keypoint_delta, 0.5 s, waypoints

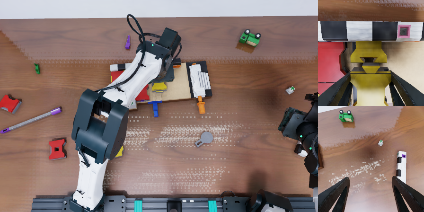R 368 589 191, 24 70 67, 94 -1 -34, 62. L -20 728 390, -3 96 28, 99 0 10, 52. Camera 794, -2 93 35, 100 2 0

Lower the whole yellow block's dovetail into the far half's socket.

R501499500502500497494501502 L492511508457500496539499505
